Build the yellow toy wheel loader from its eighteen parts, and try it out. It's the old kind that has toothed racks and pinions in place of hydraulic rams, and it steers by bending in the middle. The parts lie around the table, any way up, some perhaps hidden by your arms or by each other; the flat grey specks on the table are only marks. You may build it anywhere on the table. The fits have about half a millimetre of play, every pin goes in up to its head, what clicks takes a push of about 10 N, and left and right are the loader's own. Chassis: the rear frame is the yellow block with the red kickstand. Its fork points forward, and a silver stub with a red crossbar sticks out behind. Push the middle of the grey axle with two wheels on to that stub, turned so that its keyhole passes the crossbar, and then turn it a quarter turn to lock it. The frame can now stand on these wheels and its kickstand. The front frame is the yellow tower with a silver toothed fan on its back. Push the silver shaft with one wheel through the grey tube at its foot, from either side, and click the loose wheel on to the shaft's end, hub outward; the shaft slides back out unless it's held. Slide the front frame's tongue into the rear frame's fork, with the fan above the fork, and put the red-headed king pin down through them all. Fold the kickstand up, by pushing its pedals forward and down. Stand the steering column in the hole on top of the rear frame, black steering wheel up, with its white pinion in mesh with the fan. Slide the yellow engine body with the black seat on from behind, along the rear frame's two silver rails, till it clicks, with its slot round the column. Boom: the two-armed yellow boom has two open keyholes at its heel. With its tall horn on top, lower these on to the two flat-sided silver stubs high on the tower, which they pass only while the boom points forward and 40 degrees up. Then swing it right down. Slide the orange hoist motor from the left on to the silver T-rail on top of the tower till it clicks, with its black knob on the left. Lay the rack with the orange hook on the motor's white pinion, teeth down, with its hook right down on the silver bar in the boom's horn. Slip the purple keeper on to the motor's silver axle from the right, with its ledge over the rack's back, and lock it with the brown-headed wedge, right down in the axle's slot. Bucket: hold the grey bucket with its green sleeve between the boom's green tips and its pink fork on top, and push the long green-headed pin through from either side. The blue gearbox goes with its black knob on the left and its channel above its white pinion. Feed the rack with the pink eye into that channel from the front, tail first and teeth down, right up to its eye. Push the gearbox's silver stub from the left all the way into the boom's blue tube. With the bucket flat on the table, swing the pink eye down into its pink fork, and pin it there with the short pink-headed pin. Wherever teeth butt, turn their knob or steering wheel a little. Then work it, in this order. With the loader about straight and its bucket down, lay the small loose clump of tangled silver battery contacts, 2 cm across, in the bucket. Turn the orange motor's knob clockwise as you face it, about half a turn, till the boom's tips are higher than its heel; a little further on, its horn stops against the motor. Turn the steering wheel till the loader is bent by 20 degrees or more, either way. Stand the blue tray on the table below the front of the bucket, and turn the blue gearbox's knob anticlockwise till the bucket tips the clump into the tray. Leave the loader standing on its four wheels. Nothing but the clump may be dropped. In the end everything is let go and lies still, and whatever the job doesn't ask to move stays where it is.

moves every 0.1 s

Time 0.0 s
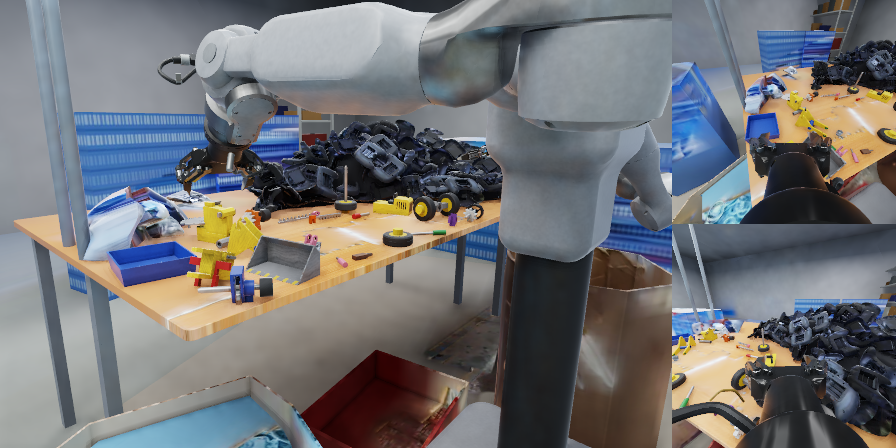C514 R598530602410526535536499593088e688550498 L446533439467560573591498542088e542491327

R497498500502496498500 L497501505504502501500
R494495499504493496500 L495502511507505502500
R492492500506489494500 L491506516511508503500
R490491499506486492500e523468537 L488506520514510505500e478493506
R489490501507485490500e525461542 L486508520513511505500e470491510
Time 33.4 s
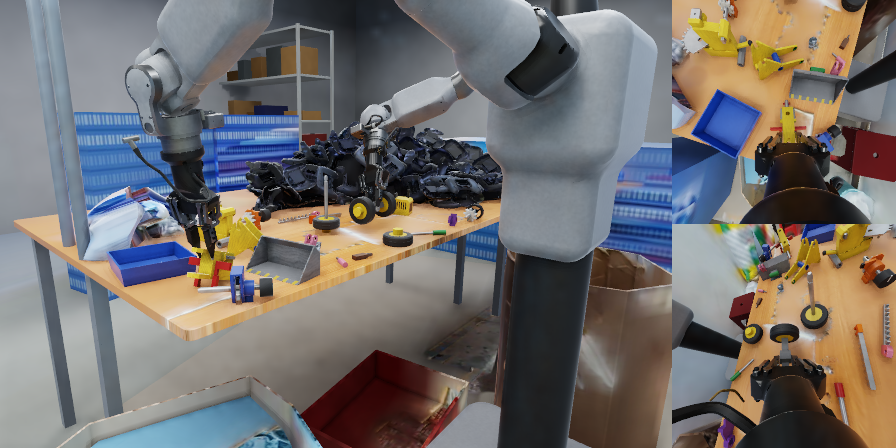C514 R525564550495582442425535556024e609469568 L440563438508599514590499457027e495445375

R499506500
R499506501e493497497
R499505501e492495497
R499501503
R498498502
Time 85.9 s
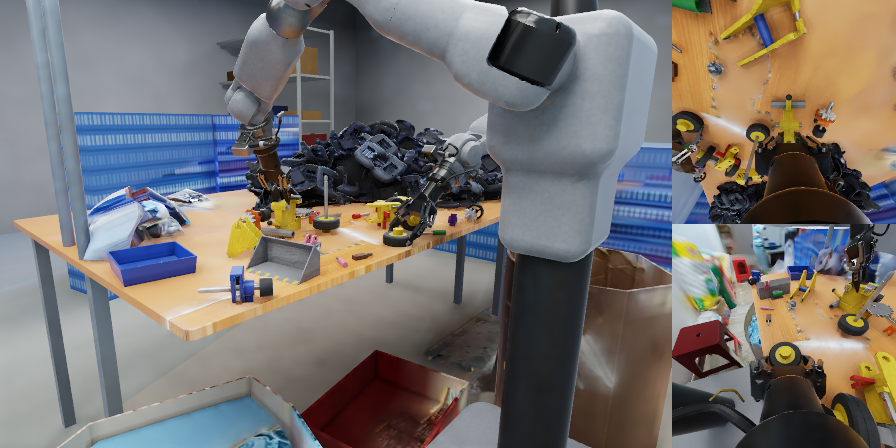C514 R536574509440570462448501585076e656481571 L467558538519586547408499540022e489445435

L499505501
L500500500
hold
L500500500
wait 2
L500500500500500500517
L500500500500500500517
L500500500500500500515
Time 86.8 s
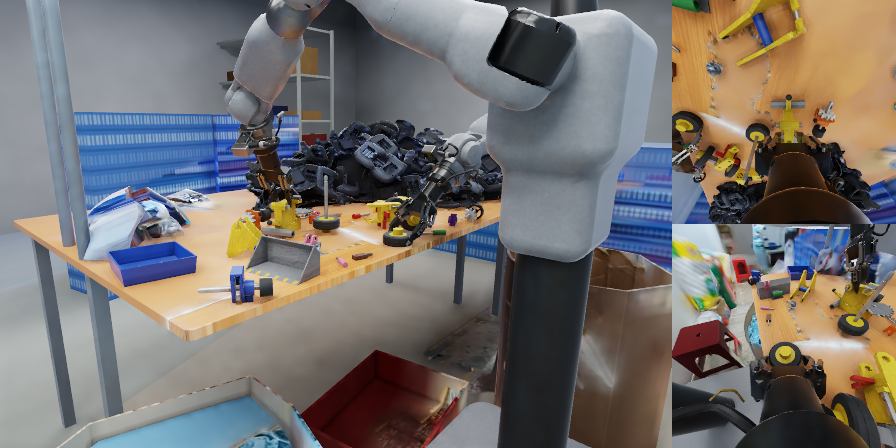C514 R536574509440570462448501585076e656481571 L467558538519586547408499540035e489445435

L500500500500500500505
hold
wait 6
L499496498
L499492496
L496482492
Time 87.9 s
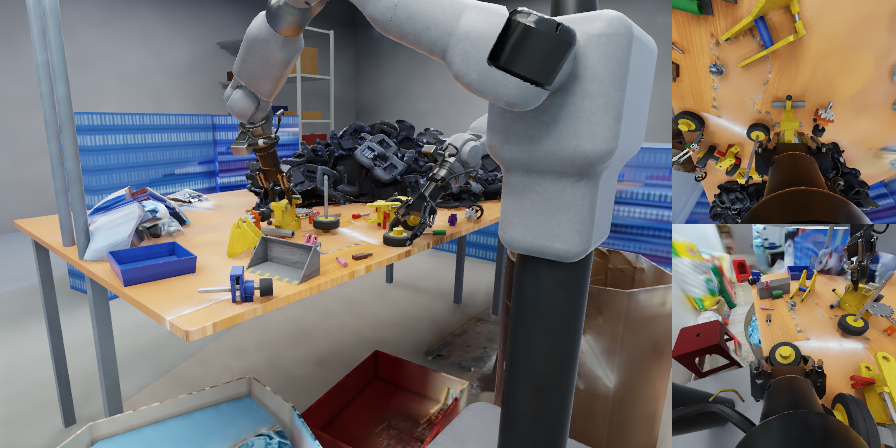C514 R536574509440570462448501585076e656481571 L467556536520586547408499540037e490444434

L495476488500499500500
L495482492501490500540
L498491496501483500540
L505496497500482499539
L507495500501483499520
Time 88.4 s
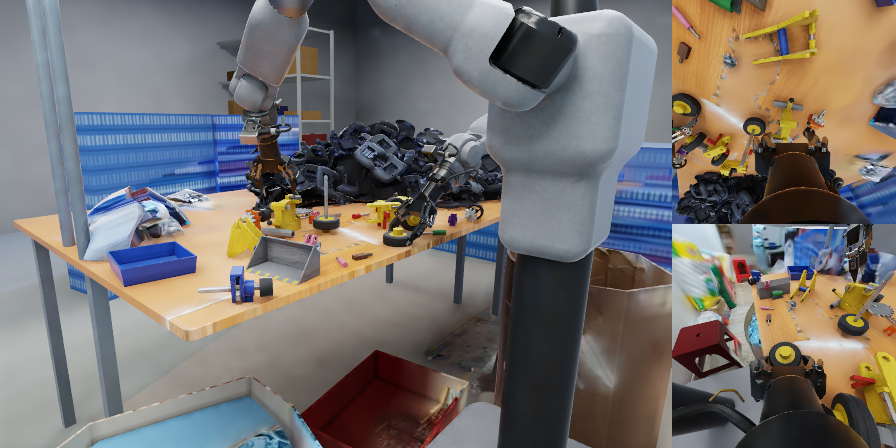C514 R536574509440570462448501585076e656481571 L464550534507586550401499516082e491438426

L507495501501483499509
L507497500501482498500
L507496501501482499500
L507497501501482499500
L508496502501482499500
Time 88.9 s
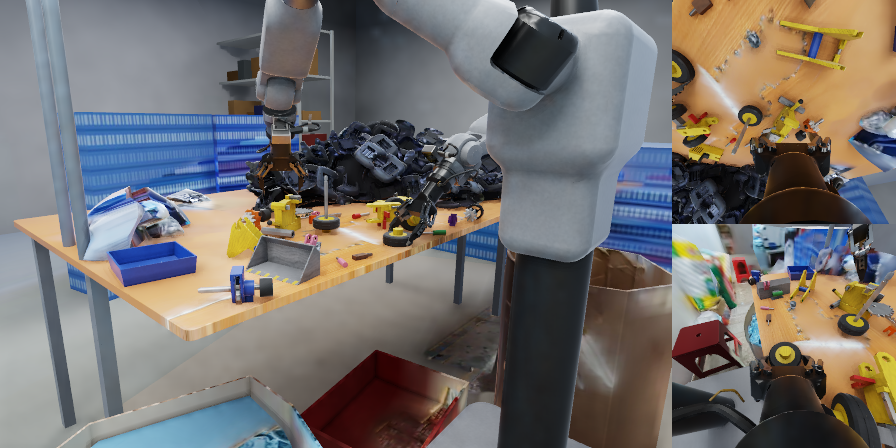C514 R536574509440570462448501585076e656481571 L465550534491585551402500481087e491436422

L507497501501482499500e507490503
L508497501500483499500e508490506
L506498500500483499500
L506497502501482499500
L507496502501482500500
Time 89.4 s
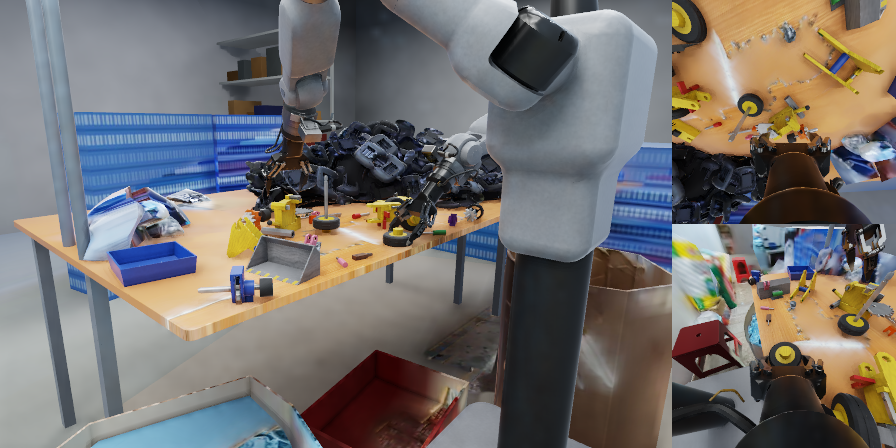C514 R536574509440570462448501585076e656481571 L466549533475585546414503448087e494433424

L508496503501483500500
L508497502500483499500
L507498502500482499500
L507497503501482500500
L508499503501482500500
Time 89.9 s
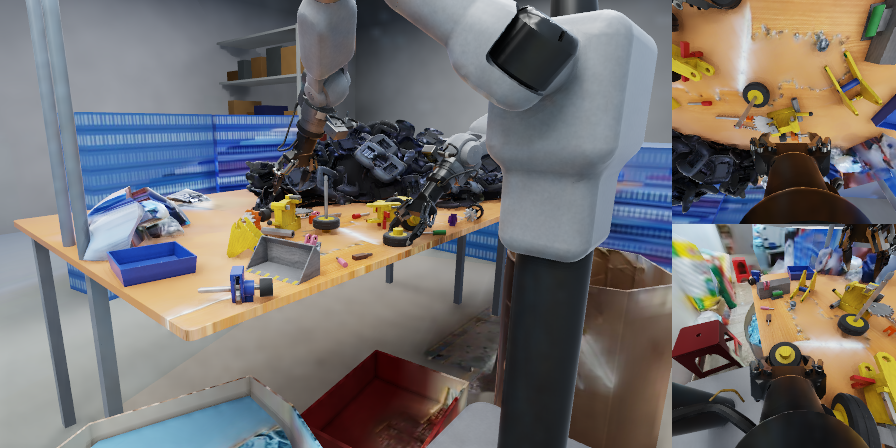C514 R536574509440570462448501585076e656481571 L468548533461585536437504423087e497431431

L508499503500482499500
L508499503500482499500
L506497504501482500500
L504505506501490500500e497511512
L502511508e492515508
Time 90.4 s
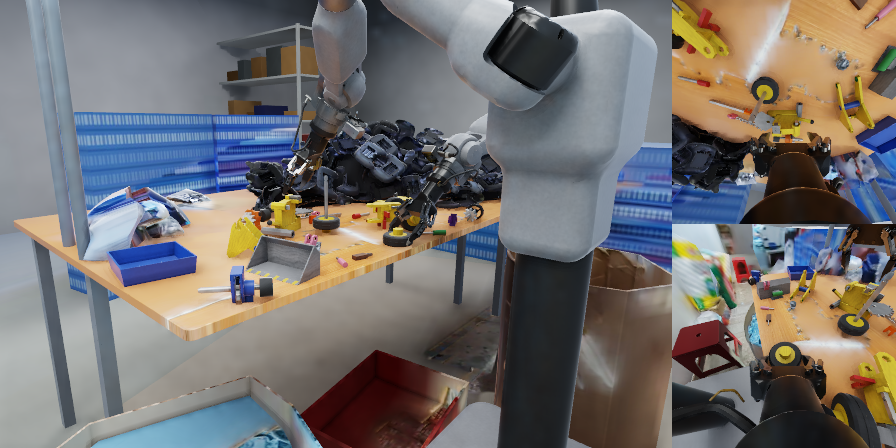C514 R536574509440570462448501585076e656481571 L471549534454585525459504409087e499433440

L500514505
L499507504
L498504504
L497505504
L496506503e493511500
